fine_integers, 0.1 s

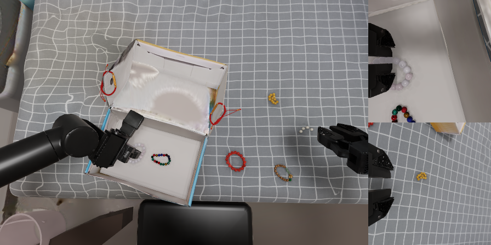R 409 -365 266, 56 10 -82, 18 -98 1, 18. L 363 242 54, 6 4 -100, -49 -87 -6, 11. Camera 304 2 868, 20 5 -98, 2 -100 -5
40891,-36512,26616,-29425,-2674,-9236,1815,36305,24250,5383,-29869,7823,-808,1113

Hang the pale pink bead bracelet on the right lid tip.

40896,-36528,26618,-29425,-2689,-9225,1912,36201,24459,5086,-29788,7800,-773,0
